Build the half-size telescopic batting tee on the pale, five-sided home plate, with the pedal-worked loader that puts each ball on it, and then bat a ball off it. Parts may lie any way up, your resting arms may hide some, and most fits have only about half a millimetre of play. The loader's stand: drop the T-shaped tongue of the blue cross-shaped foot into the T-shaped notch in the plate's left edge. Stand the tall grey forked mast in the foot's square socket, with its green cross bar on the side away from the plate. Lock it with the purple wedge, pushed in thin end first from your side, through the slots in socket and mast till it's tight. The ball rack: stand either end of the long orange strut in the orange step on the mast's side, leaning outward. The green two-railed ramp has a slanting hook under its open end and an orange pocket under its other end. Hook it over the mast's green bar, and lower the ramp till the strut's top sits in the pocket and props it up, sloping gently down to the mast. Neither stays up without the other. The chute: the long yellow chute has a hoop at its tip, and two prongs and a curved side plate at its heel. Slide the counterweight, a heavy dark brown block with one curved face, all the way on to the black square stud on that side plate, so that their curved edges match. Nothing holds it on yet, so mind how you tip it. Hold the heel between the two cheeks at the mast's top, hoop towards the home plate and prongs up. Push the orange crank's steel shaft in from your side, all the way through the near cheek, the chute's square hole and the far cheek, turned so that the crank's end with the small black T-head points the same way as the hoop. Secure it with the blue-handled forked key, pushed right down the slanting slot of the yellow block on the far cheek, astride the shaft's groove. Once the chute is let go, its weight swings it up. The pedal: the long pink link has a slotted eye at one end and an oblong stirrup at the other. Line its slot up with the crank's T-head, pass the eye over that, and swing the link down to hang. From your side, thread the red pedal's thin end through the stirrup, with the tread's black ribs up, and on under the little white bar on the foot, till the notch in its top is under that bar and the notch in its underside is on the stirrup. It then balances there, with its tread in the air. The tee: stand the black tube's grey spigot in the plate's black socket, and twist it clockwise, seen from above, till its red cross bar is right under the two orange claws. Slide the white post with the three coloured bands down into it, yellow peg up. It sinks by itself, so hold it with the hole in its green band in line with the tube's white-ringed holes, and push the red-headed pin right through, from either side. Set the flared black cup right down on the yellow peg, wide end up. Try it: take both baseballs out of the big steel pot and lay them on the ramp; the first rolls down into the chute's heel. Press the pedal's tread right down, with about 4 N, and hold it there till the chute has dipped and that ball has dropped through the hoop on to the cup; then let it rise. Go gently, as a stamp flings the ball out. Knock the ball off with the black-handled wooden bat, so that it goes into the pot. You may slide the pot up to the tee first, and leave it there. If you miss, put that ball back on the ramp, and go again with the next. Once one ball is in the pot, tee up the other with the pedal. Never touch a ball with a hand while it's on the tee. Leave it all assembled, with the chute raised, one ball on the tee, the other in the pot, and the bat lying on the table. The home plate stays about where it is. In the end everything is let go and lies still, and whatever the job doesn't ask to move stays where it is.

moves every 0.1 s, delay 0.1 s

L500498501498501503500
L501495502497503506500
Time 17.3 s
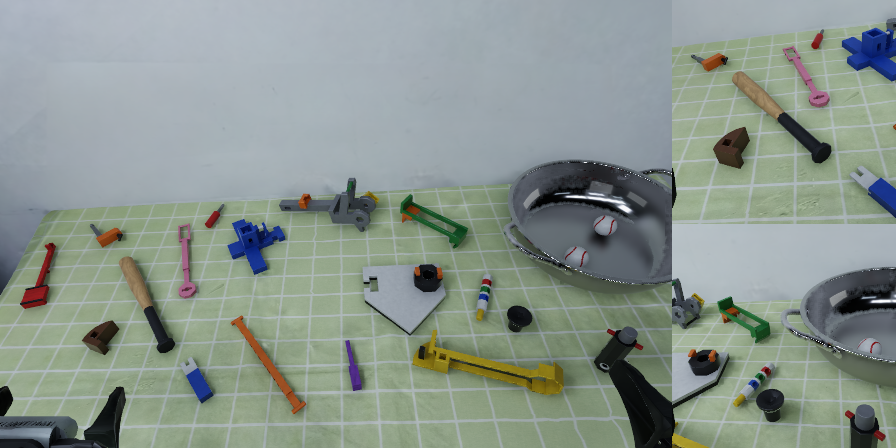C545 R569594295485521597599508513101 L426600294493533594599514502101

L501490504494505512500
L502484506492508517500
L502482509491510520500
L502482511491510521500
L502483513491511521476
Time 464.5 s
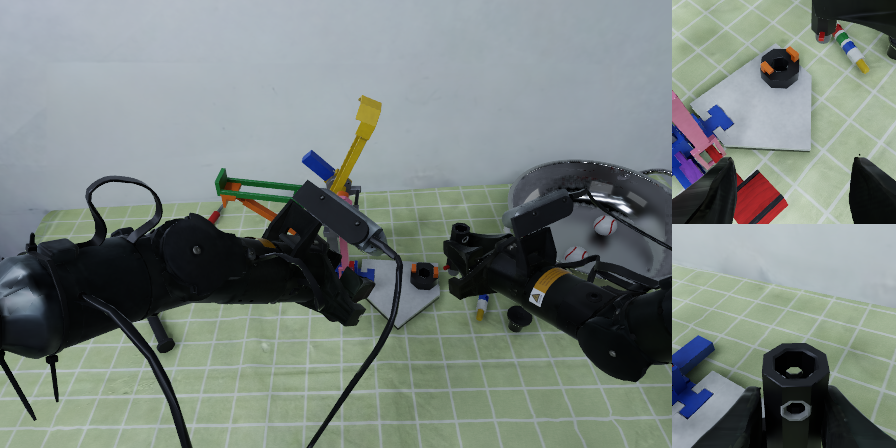C545 R534610348454534582588505547023 L499597326556568547565499424048

R480497513509493501490
R481498512508494501490
R486495509507495501490
R490496507506497501490
R493497505505498502490
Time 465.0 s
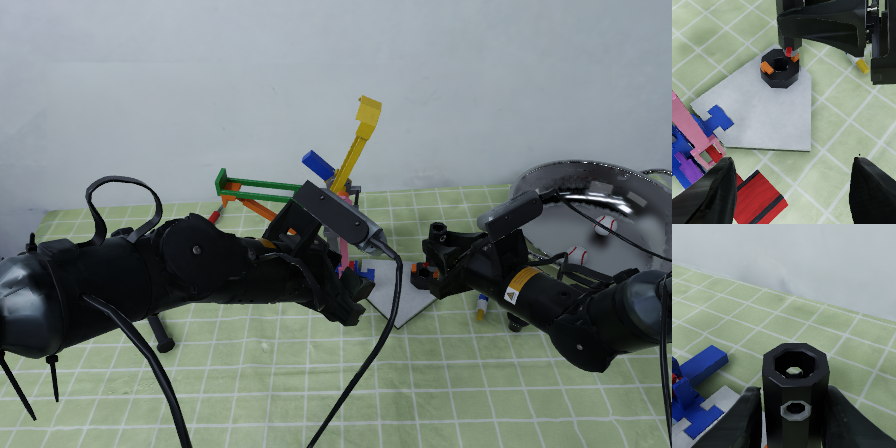C545 R527613352448529581585502553023 L499597326556568547565499424048

R494499504504498502490
R495498505504498502490
R496496505504498501490
R496496505504499501490
R496497504504499501490
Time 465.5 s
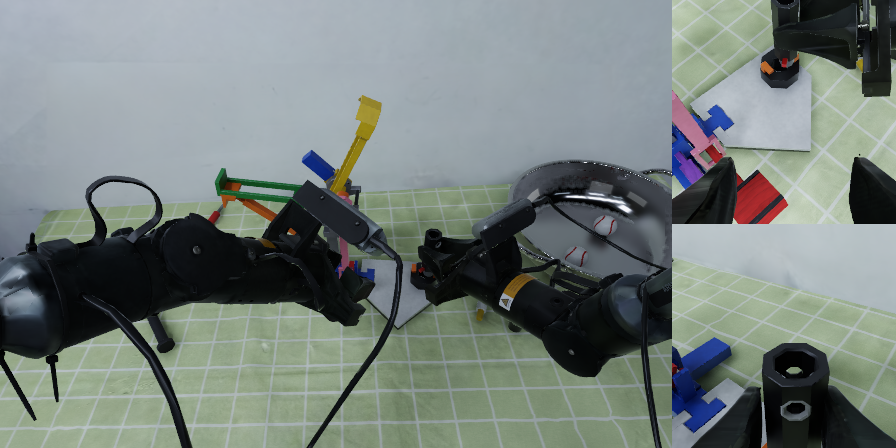C545 R526616352447529580584502554023 L499597326556568547565499424048

R497496504504499501490
R497493504504499501490
R497492504504499501490
R497492504503499501490
R498492504503499501490
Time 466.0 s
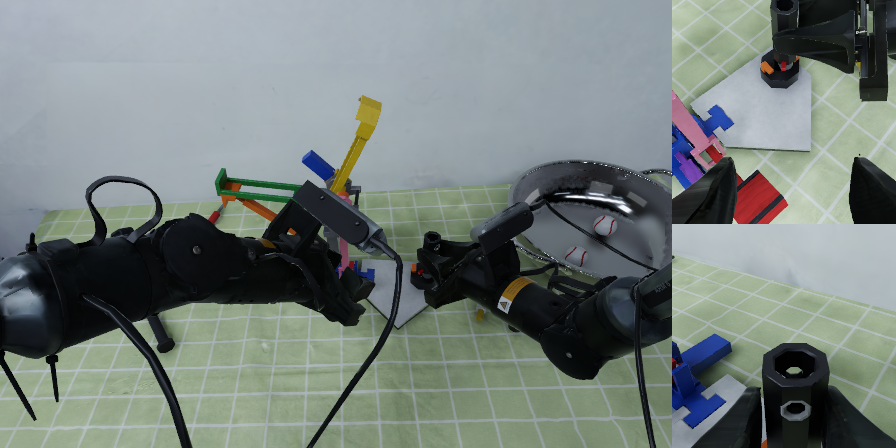C545 R526617352447528580584501555023 L499597326556568547565499424048

R498492504503499501490
R498493504503500501490
R498494502
R499496501
hold
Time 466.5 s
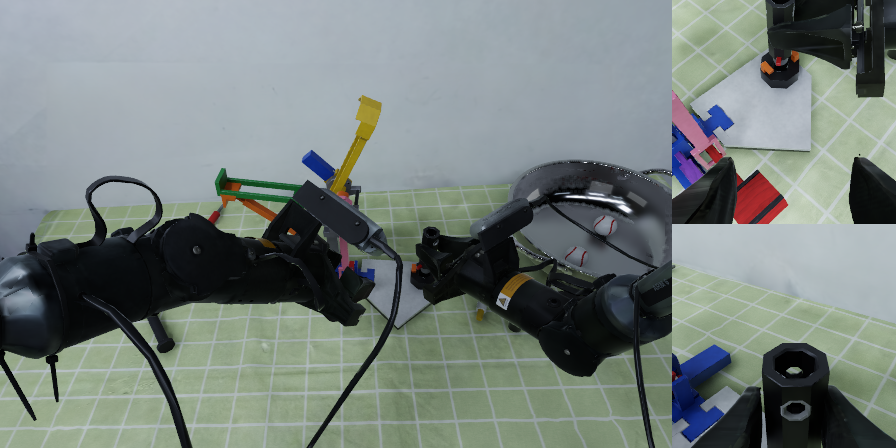C545 R525616353447526581583501555023 L499597326556568547565499424048

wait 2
R499501500
R499502500
R499503499
R500505500
R500505500
R501506500
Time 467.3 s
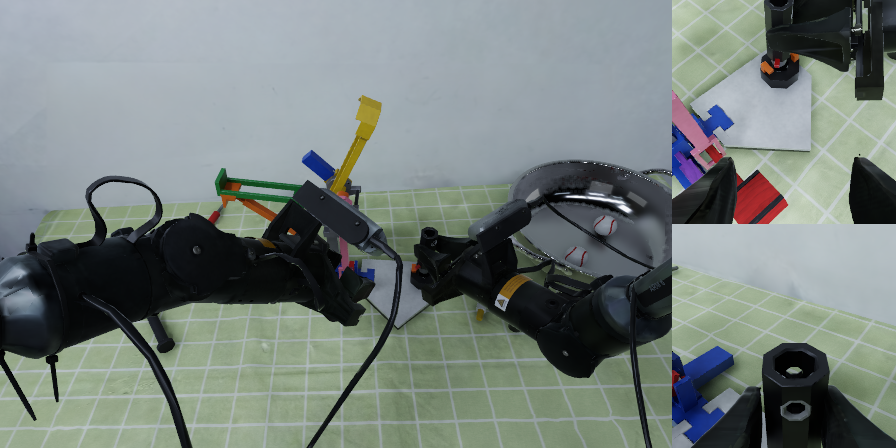C545 R525616353446525580583500556023 L499597326556568547565499424048

R501505500
R501505500
R501506500
R501506500
R501506500
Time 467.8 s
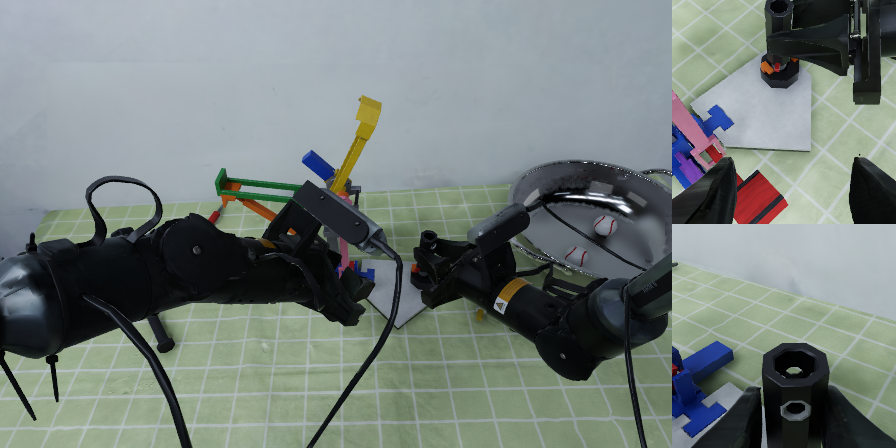C545 R525618353446525580583500556023 L499597326556568547565499424048

R501507500
R501508500
R500500500500500500490
hold
hold
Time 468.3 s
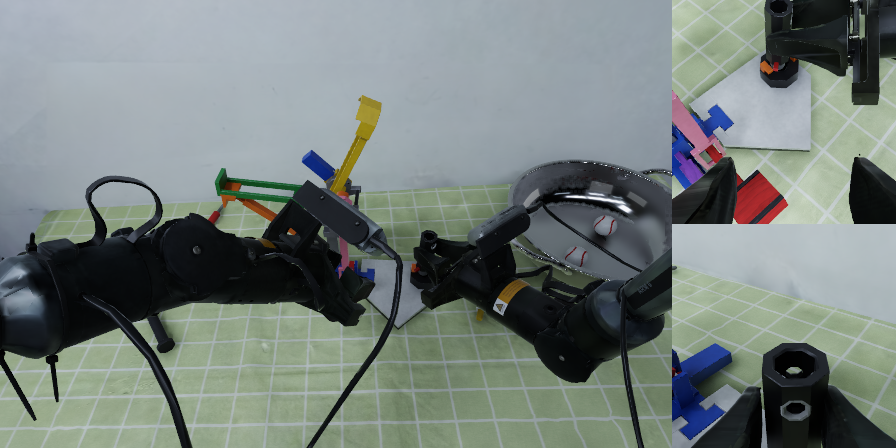C545 R525618353446523581583500556023 L499597326556568547565499424048

hold
R501500500
R501500499
hold
R502500499
R502501499
R501502499
R500503498
R500504498
R501505499
R501506499
R500506499
R500505499
R500505498
R500505499
R501505499
R500500500
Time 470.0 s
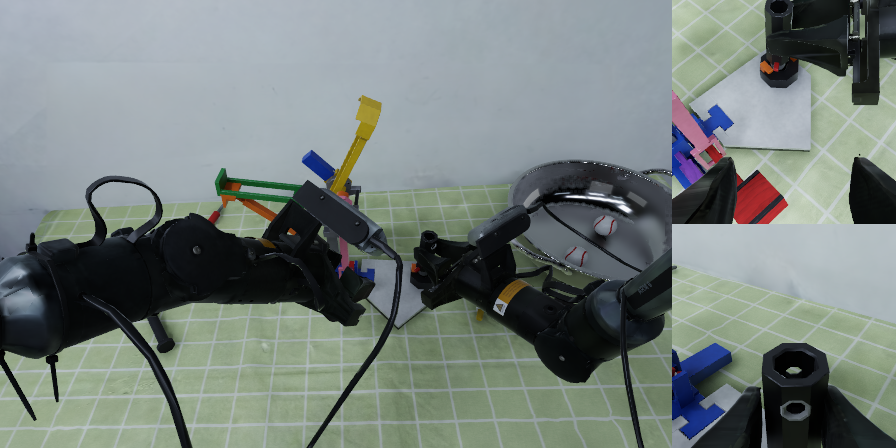C545 R525618353446523581583500556023 L499597326556568547565499424048

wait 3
R501499500
R501498500
R501498500
R501496499
R500494500
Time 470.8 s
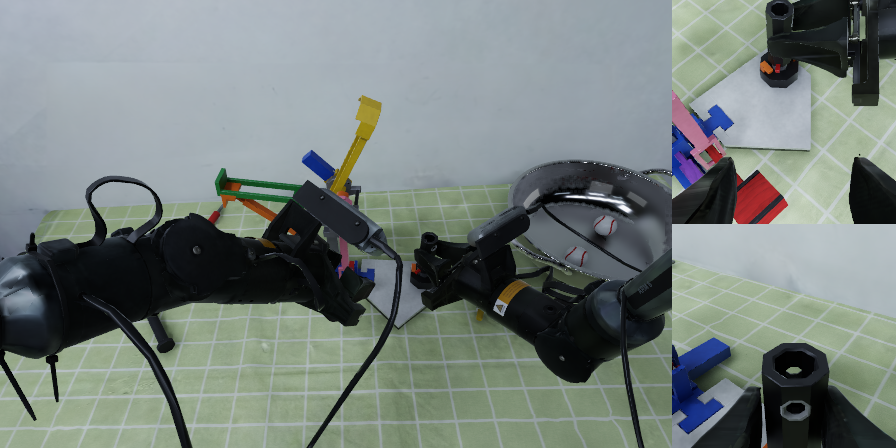C545 R525618353446525581583500555023 L499597326556568547565499424048

R500495500
R500495499
R500495499
R500496500
R500497500
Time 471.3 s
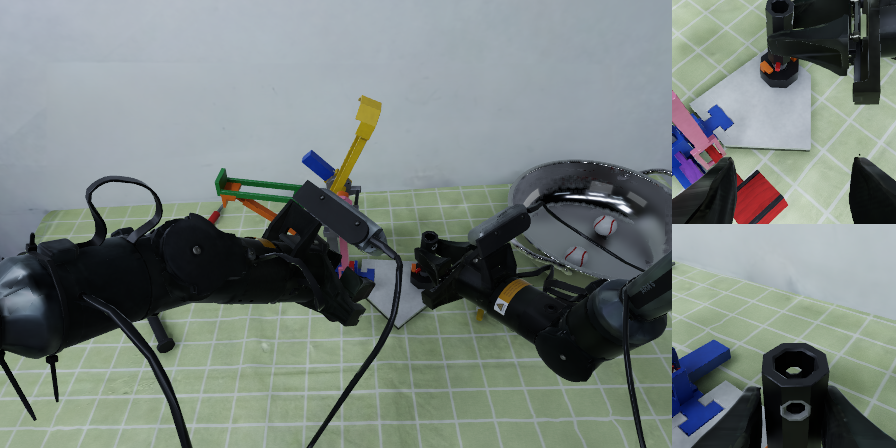C545 R525618353446524581583500555023 L499597326556568547565499424048

hold
hold
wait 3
R500500499
hold
hold
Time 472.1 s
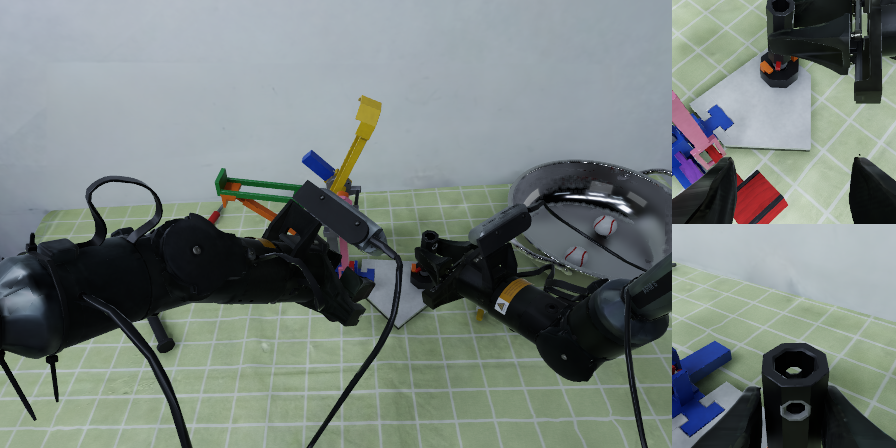C545 R525617353446524581583500556023 L499597326556568547565499424048

R500500500
R500501500
R500503500
R500505500
R500506500
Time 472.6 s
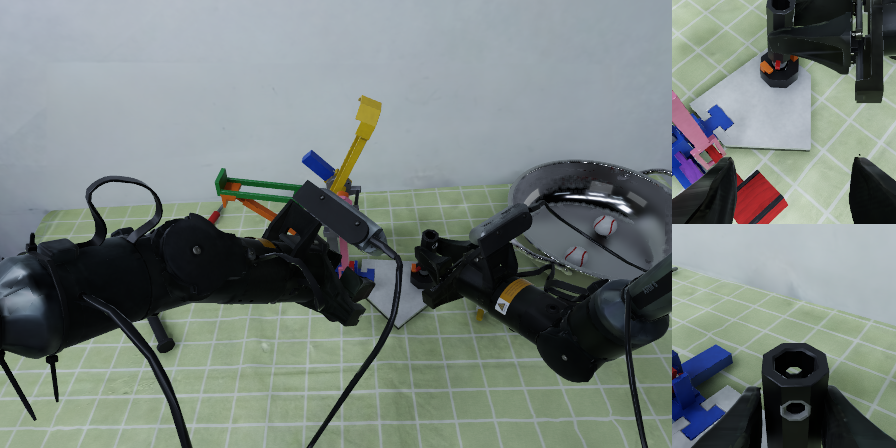C545 R525617353446523581583500556023 L499597326556568547565499424048

R500508499
R501509499
R500510500
R501510500
R501510500
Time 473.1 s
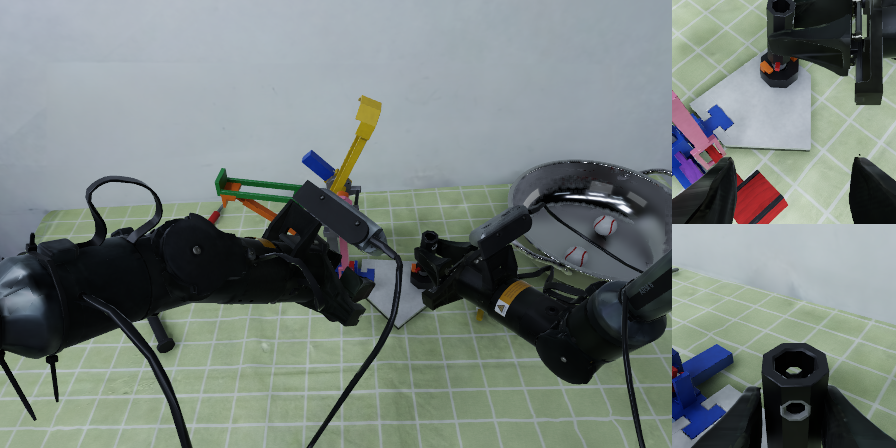C545 R525617353446523581583500556023 L499597326556568547565499424048

R500510500
R500510500
R500510500
R500511500
R500511500
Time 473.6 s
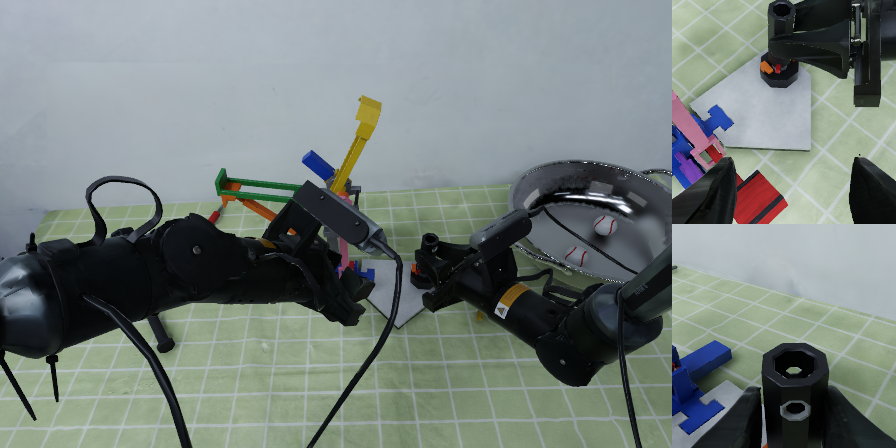C545 R525619353446522581583500556023 L499597326556568547565499424048

R499509500
R499508500
R500508500
R500508500
R500508500
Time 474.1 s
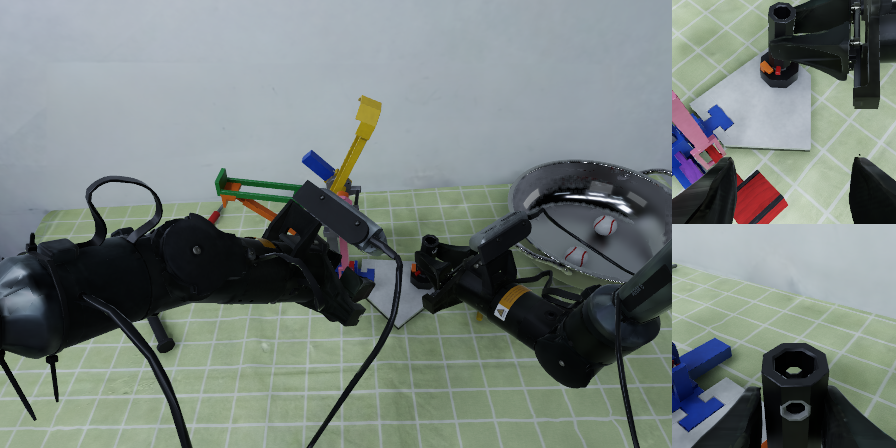C545 R525620353446522581583500556023 L499597326556568547565499424048

R500506500
R500504500
R500503500
R500503500
R500502500
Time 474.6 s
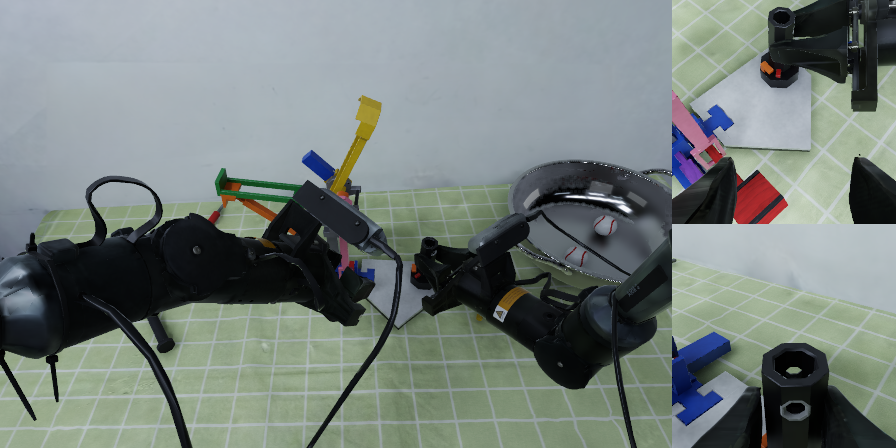C545 R525621353446523581583500556023 L499597326556568547565499424048

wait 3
R500502500
R500502499
R500502499500506500490
R501502500500512501490
R501502499500516501490
R502502499500517501490
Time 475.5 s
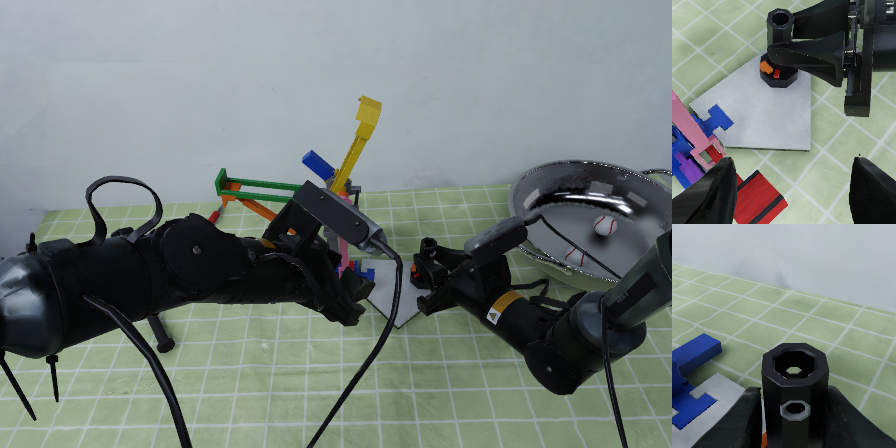C545 R525621353452523585587500549023 L499597326556568547565499424048

R501502499500517501490
R501502499500517501490
R502502499500512500490
R501502499500506500490
R501502499
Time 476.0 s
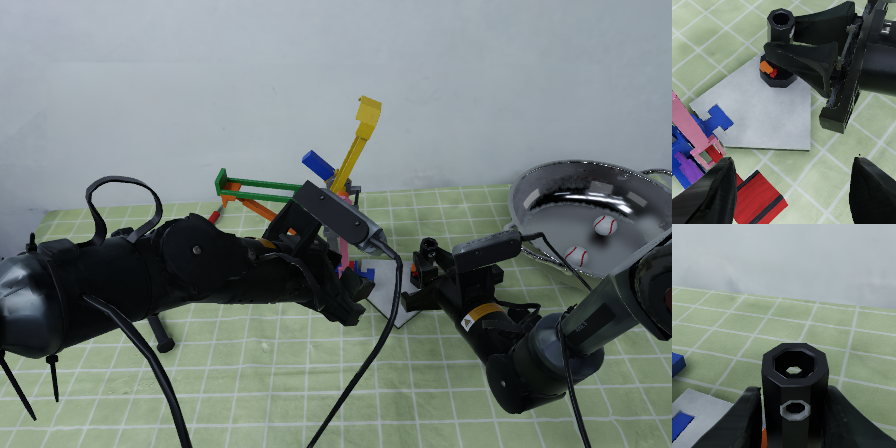C545 R525621353472522593596500529023 L499597326556568547565499424048

R501502499
R501502499
R500502499
R500502499
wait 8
R501501500499505500490
R501501500499510500490
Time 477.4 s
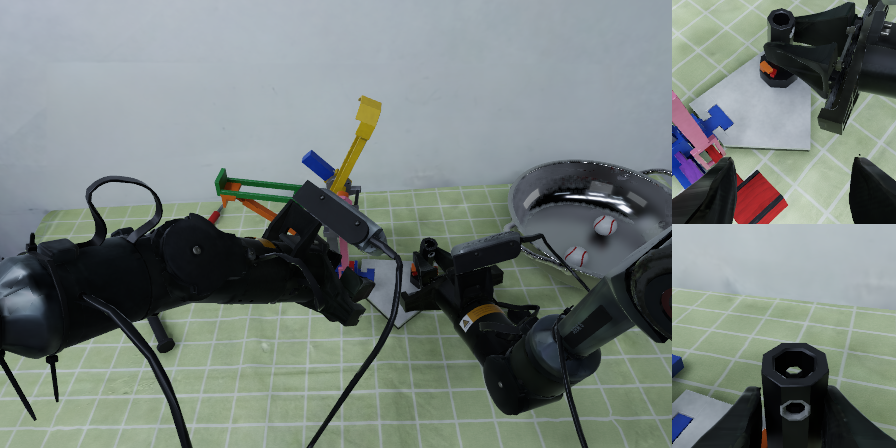C545 R525621353473522594596500528023 L499597326556568547565499424048

R500501500499514500490
R500501500499515500490
R500501500499515501490
R501501501498515501490
R501501501498515501490
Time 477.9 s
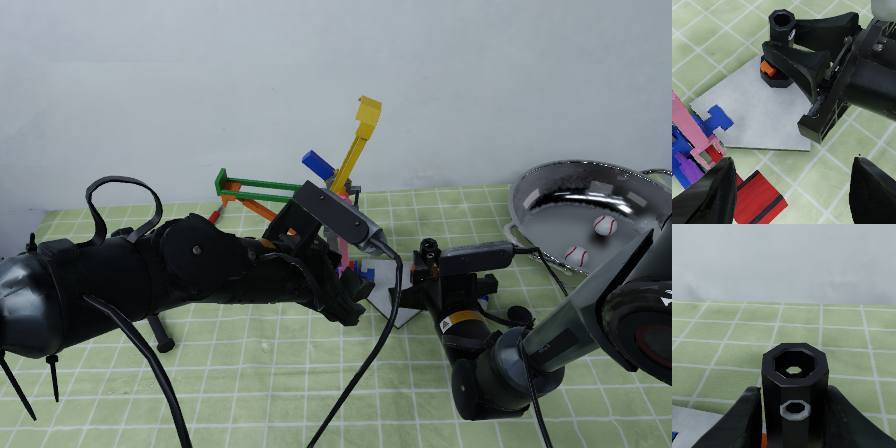C545 R526621353489522597599500512023 L499597326556568547565499424048

R501501501498516501490
R500501500499516501490
R501501500499516501490
R501501500499510501490
R501501500499505500490
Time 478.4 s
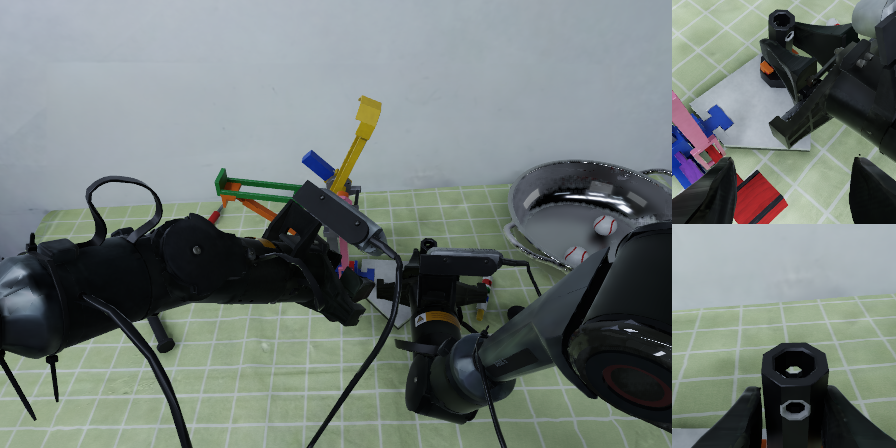C545 R526621353511522597599500488023 L499597326556568547565499424048

hold
hold
hold
R499501501499501501514
R500501501499501501514
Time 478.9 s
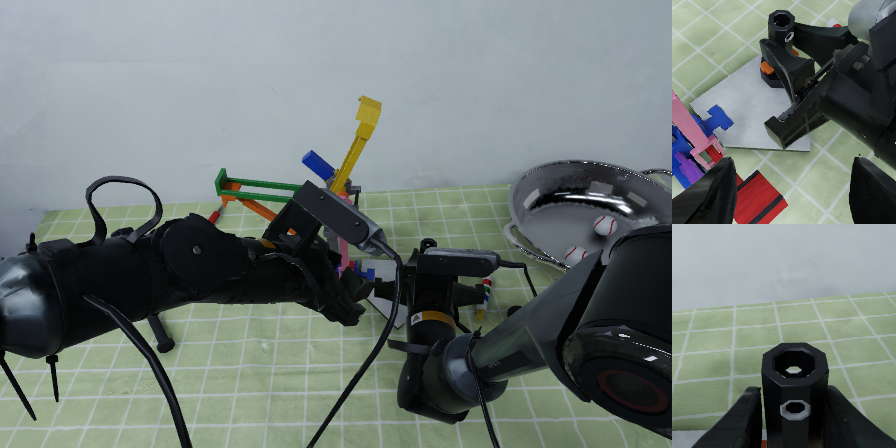C545 R526621353513522597599500486024 L499597326556568547565499424048

R500501501499500501511
R498495502
R498492502
R498492502
R498492502
R498493502
R498493501
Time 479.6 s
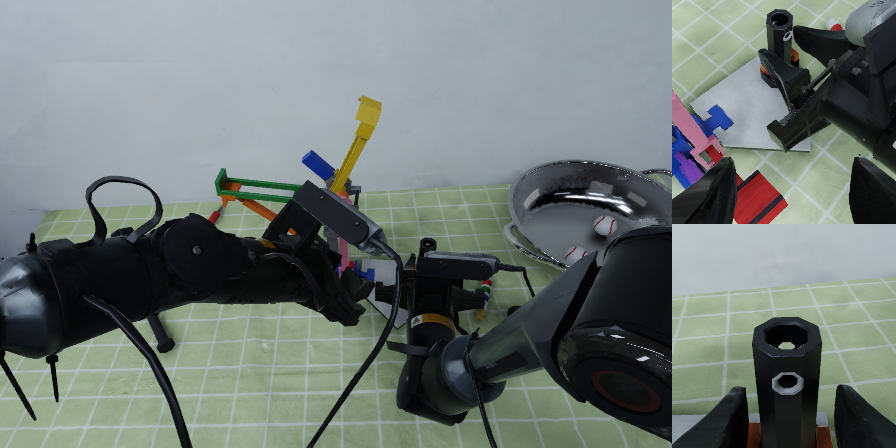C545 R526623352514525596599500485035 L499597326556568547565499424048

R499495501
R500497501
R500498501
hold
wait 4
R500498494
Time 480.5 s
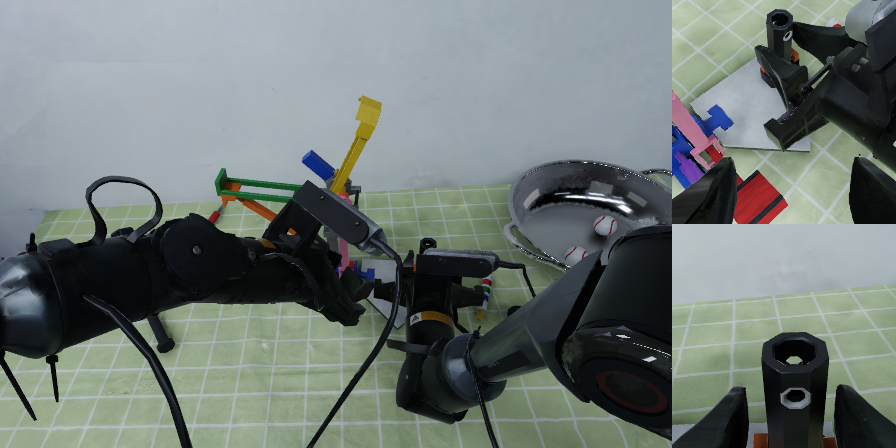C545 R526622353514524596599500486035 L499597326556568547565499424048

R499496489
R501493478
R503493469
R511495465497503500500
R517498465495504500500
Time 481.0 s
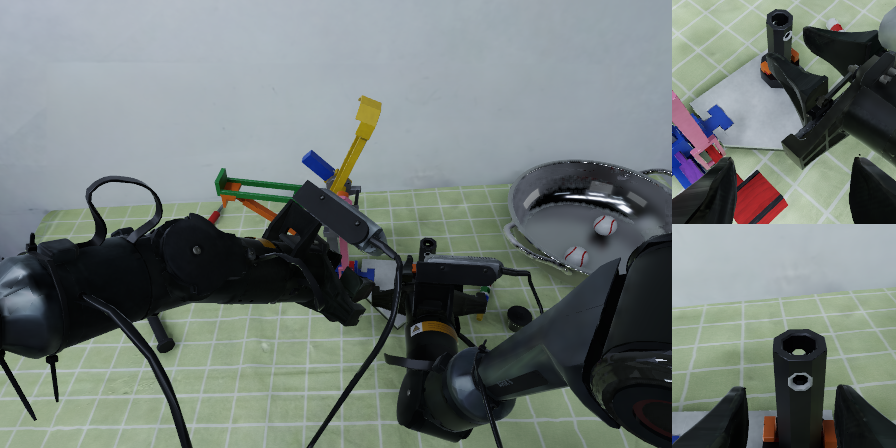C545 R525619346512524596599501487035 L499597326556568547565499424048

R525506472489506501500
R529513479484507502500
R530519484479508503500
R529523486477507502500
R523521488481506501500
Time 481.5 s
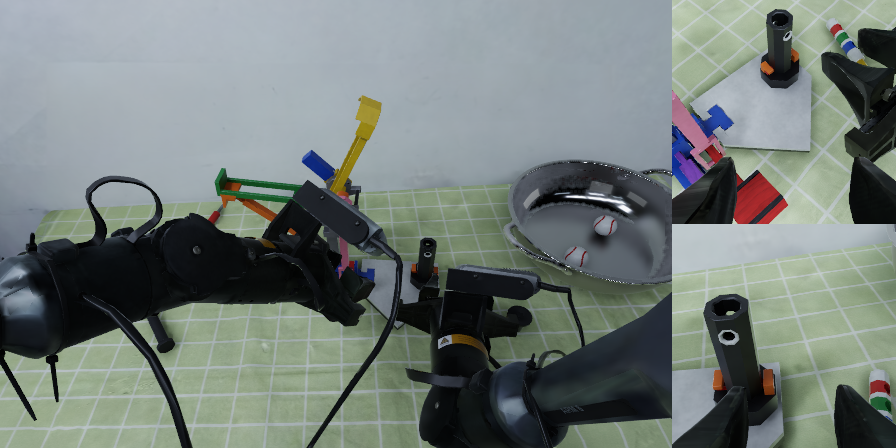C545 R533619337518539591598503480035 L499597326556568547565499424048

R519519489484504501500
R516517490486504501500
R515516490486503501500
R513515491488503500500
R512514491489502500500
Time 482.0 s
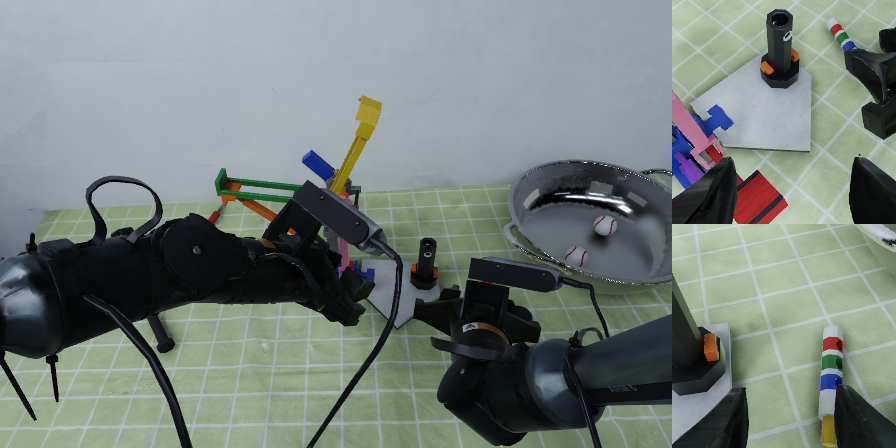C545 R539623335522554581596502473035 L499597326556568547565499424048

R509512493492501500500
R508511493492501501500
R508512492491502501500
R509512491490502501500
R507511492492501501500
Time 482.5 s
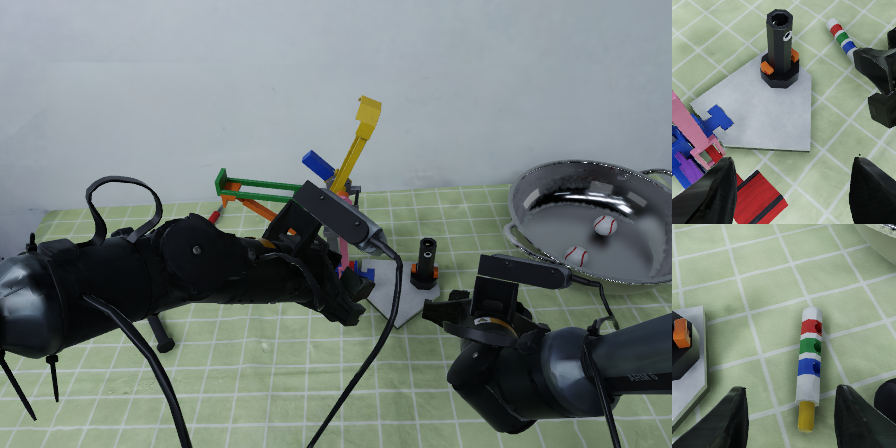C545 R542625334523561576595501470035 L499597326556568547565499424048

R504509494494500501500
R502507495496500500500
R502507495496500500500
R502507495497500500500
R501506496497500500500
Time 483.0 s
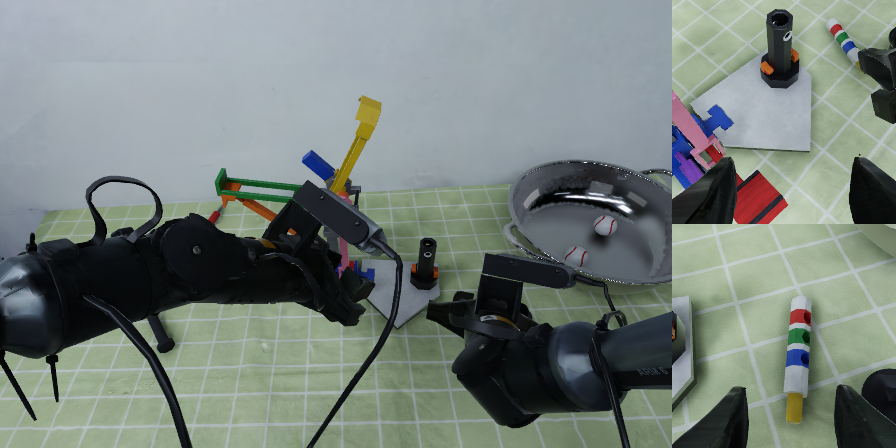C545 R543626333524564574595500469035 L499597326556568547565499424048

R502506496
R502504497
R501503498
hold
hold
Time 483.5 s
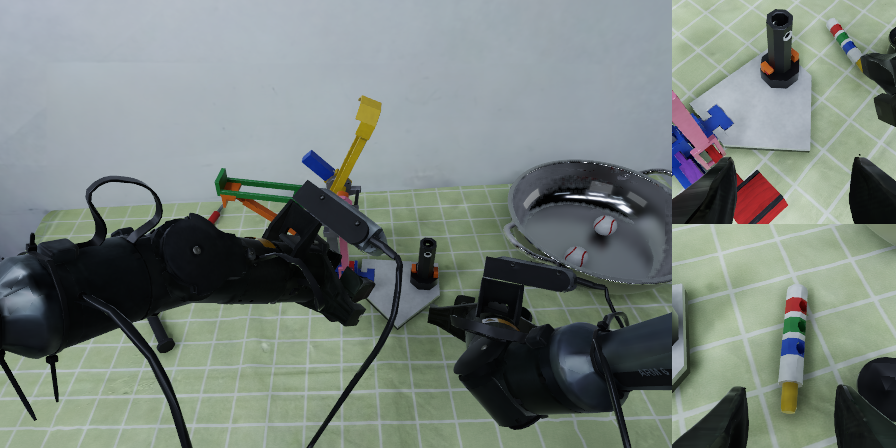C545 R543627332524565572595500469035 L499597326556568547565499424048

hold
R501504504500502500493
R502508508500504500493
R503513513500507501500
R503514516501508501500
R503513515501507501500
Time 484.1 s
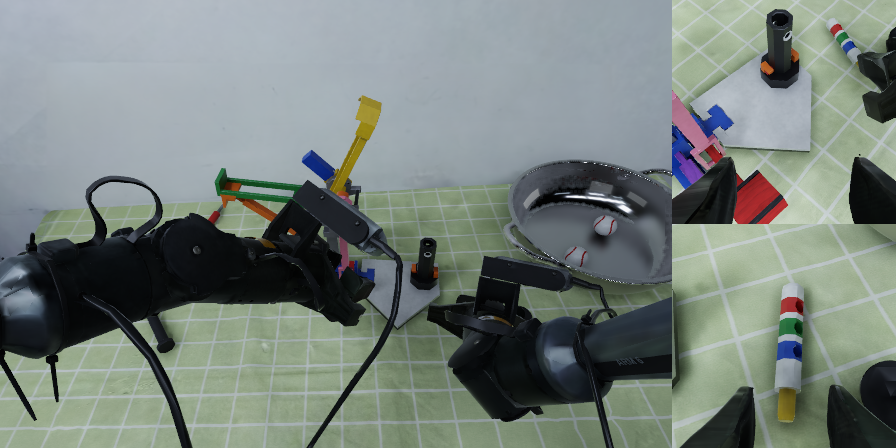C545 R544629333526566571594499467029 L499597326556568547565499424048

R503509512502506501500
R502507511502504501500
R502505510502503500500
R502504510
R501504510
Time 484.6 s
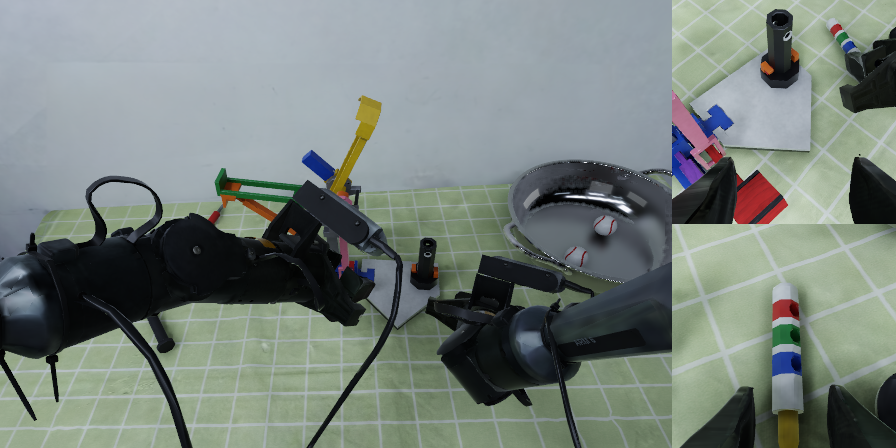C545 R545634337530567568592500460029 L499597326556568547565499424048

R501503509
R500503509
R500503509
R499502508
R498501506
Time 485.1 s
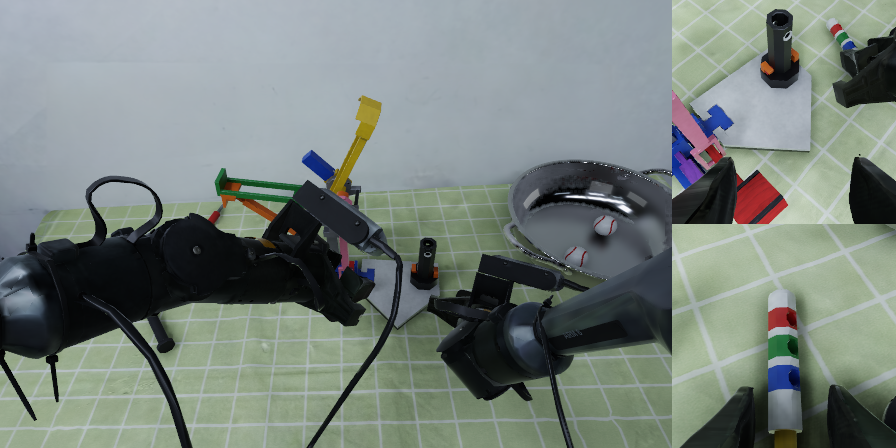C545 R547636339531566568591499459029 L499597326556568547565499424048

R497500504
R497500504
R497500504
R498500503
R499499502
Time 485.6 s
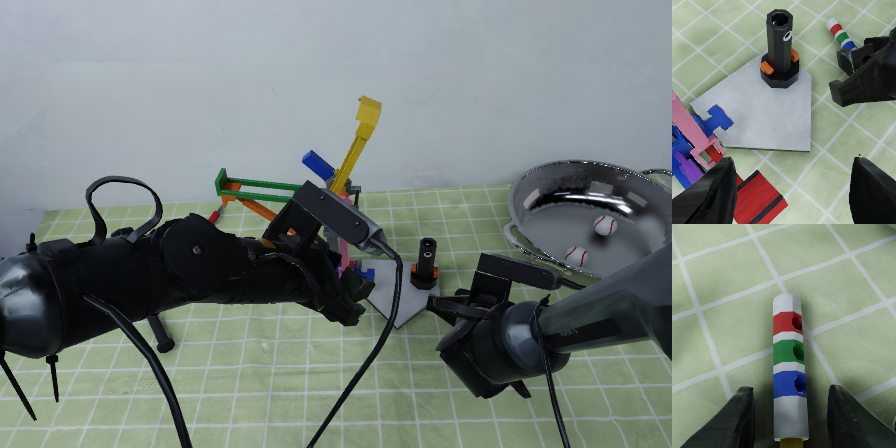C545 R546636340531566569591500459029 L499597326556568547565499424048

hold
hold
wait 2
R500500500500500500471
R500500500500500500471
R500500500500500500486
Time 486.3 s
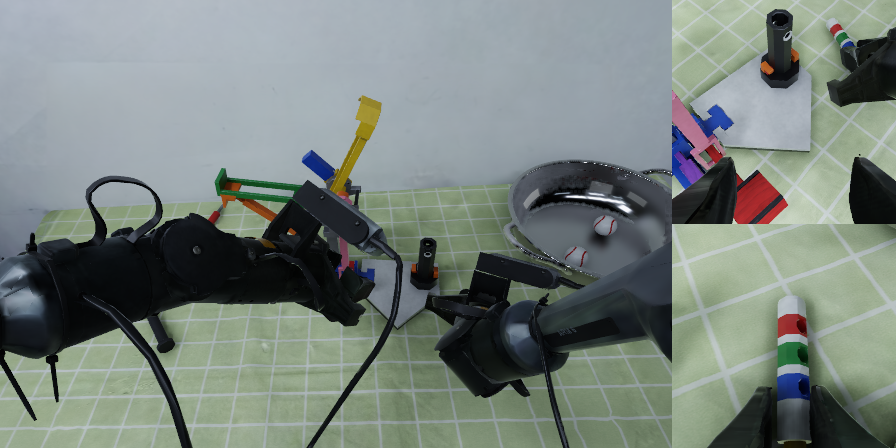C545 R546636341531565569591500459014 L499597326556568547565499424048

R500500500500500500488
R500500500500500500488
R500500500500500500488
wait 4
L498500499498498499500
L496501499496497498500
L493502497493494496500
L490503495490493494500
L489503493487491493500
L489501492487491492500
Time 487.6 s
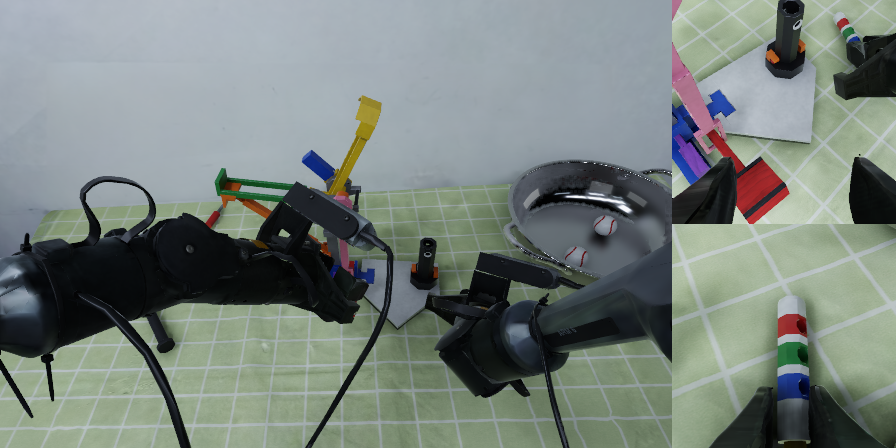C545 R546636341531565569591500459013 L496598325555570546569492428048

R500494499 L490501492487490492490
R500488498 L491501492487490492490
R500477495 L491501492487490492494
R501467492 L492501491487491492500
R501465488500498504490 L492501491487491492500
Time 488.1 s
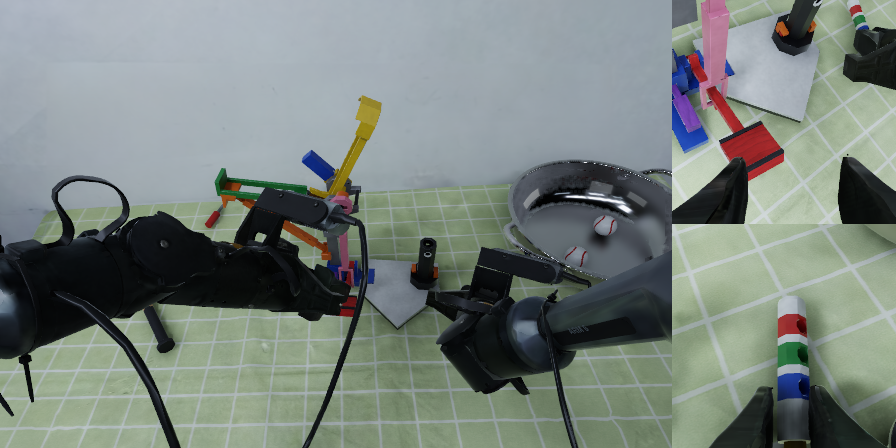C545 R546632340530565569591500460013 L492600323556572541577474441038

R501468483500496506490 L493501491487491491500
R500474479499493509490 L493501491487491491500
R498479477498490512490 L493500491487491492500
R494482474498487513490 L494500491486490492500
R493483472498486514490 L494500491486490492500
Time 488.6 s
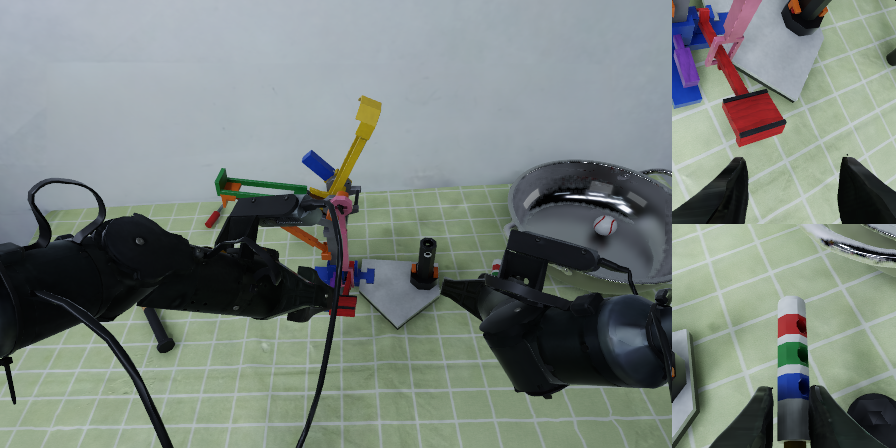C545 R546620334518568571593511466013 L488601321558573537580458458038

R489483471499484514490 L494500490486490491500
R486484469499482515490 L494500490486491491500
R482486468499480515490 L495500489486491491500
R479487466498479515490 L496500490486491491500
R474488466498479514490 L496499490486491491500
